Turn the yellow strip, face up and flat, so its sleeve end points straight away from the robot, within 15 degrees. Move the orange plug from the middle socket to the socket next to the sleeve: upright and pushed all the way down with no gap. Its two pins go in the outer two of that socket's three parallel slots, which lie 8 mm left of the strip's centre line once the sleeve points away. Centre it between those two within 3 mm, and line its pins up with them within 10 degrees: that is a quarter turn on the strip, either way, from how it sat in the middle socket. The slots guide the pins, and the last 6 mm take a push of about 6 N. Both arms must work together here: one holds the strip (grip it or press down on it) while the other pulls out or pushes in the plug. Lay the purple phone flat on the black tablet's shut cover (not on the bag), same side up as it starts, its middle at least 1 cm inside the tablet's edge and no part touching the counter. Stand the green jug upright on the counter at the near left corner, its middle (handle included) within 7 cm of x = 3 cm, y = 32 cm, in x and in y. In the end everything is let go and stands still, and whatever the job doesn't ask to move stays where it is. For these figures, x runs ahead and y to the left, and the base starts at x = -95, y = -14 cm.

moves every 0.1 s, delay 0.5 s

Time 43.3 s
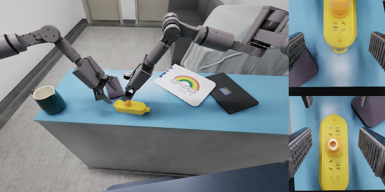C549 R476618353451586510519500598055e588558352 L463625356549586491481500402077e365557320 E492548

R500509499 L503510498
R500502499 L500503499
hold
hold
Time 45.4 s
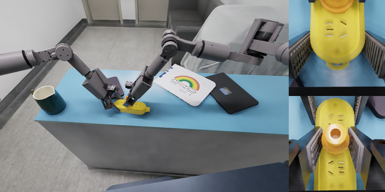C549 R476629353451587509519500598029e589564350 L468638354550586491482500402057e368564320 E492548

R500498506500499500490 L504500500500487500490
R500500509500498500490 L506501498500480500490
R500500510 L508501497500475500490
R500500511500498500490 L510501496500473500490
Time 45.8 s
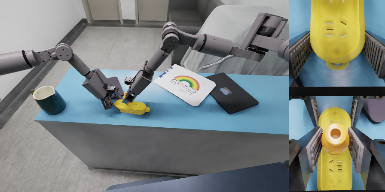C549 R476623353451586509518500598029e589561351 L468638354549587491482500402057e367564319 E492548

R500500512 L511501496500472500490
R501500514500498500490 L513500496500473500490
R501500514500497500490 L514500495500473500490
R500500514 L515500495501472500490
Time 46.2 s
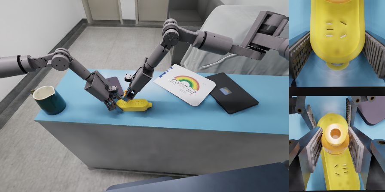C549 R476621355451587508517500599029e589560351 L470638354550587503507500400057e365564318 E492548

R500500514500498500490 L516501495501472500490
R501500513 L518500495500473500490
R500500512500499500490 L518500496500473500490
R500500510500498500490 L518500497500472500490
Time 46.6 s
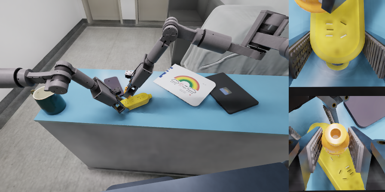C549 R476621361451587507513500599029e589559351 L474638354543587524549500413057e367566319 E492548

R500500509 L518500497500472500490
R500500508500499500490 L516500497500476500490
R500500506 L515500498500479500490
R500500505499499500490 L510500499500484500490
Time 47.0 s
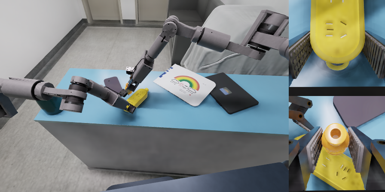C549 R477621367451587506510499599029e589559351 L480638353528586542582501443057e384572321 E492548

R500500504 L508500498500490500490
R500500502 L504500499500496500490
L502500499
hold
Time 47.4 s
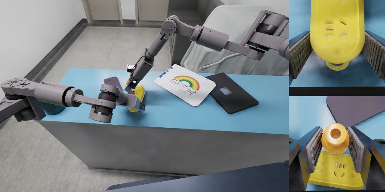C549 R477621370450587505508499600029e589560351 L485638353510586550598501480057e405575321 E492548

hold
R507500500
R514501499
R518502500
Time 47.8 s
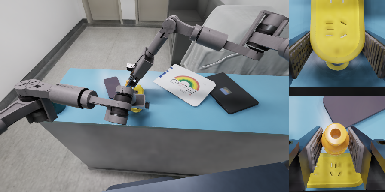C549 R477622372450587504508500600029e588560351 L488638353503586550600501493057e413576320 E492548

R519502499
R514505500
R508508500
R504506500
R501502500
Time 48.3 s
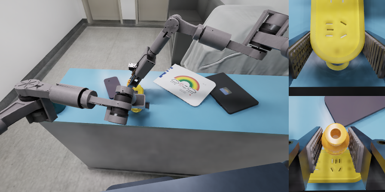C549 R480621371450586504507500600029e591560351 L488638353503586550600501493057e413576320 E492548

hold
hold
R501503500
R501506500501499500490
